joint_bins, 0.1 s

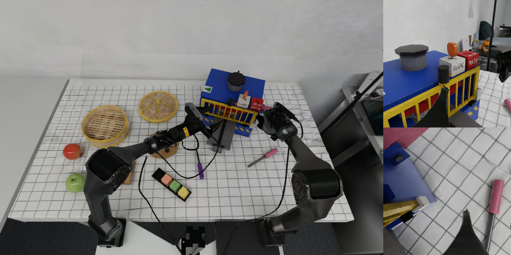R joints 6 93 -71 -20 58 65, 368 -332 162, 28 -27 -92, -77 -64 -5, 44. L joints -36 108 -65 34 -43 -24, 389 -87 247, 53 -85 -3, -85 -53 -2, 76. Camera -104 22 910, 55 -2 -84, 0 -100 2

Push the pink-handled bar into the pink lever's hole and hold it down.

114 137 129 142 128 116 112 128 128 128 128 128 128 195
